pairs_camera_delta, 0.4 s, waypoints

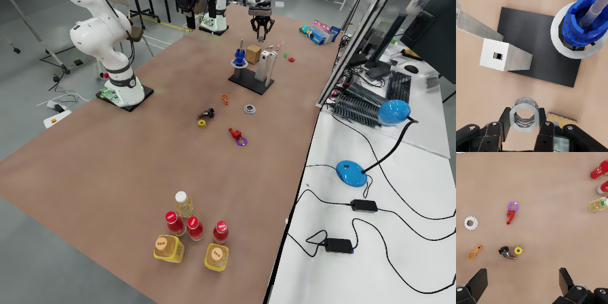R -72 -364 528, -1 60 80, -54 67 -51, 90. L 203 -700 1145, 4 65 76, -94 -23 25, 38. Camera 767, 6 -56 -83

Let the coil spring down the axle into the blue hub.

R: grip=-1 | L: position x=-49 y=+8 z=-58 rotation rx=+1.9 ry=-3.0 rz=+1.9 grip=-38
